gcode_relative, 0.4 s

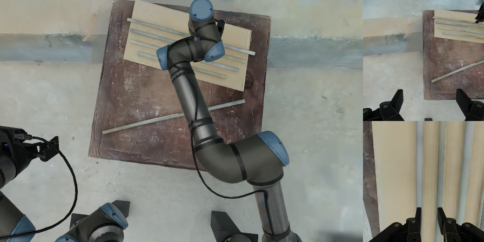R 862 -57 70, 9 -2 -100, -98 15 -9, 30. L 376 357 422, 47 -3 -88, -2 -100 3, 88. Camera 366 -53 1231, 12 2 -99, 11 -99 -1

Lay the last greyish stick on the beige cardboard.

T1 G91 G1 X-115.8 Y11.4 Z-1.7 A0.3 B2.3 C9.6 S38.5
